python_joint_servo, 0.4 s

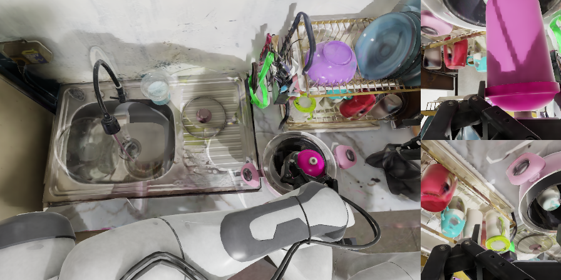R joints 13 -48 -45 -155 -10 127 -67, 354 -516 438, 30 32 -90, -73 68 0, 87. L joints -54 21 -23 -112 93 134 -116, 302 -277 404, 77 -36 -53, 44 90 4, 78. Camera 164 9 1101, 30 -2 -95, -7 -100 0
right.servo_j([0.228, -0.846, -0.788, -2.714, -0.170, 2.218, -1.161])
right.gripper.move(0.087)
left.servo_j([-0.934, 0.358, -0.402, -1.947, 1.619, 2.346, -2.029])
left.gripper.move(0.078)

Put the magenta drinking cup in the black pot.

left.servo_j([-0.979, 0.459, -0.390, -1.912, 1.699, 2.278, -2.101])
left.gripper.move(0.038)
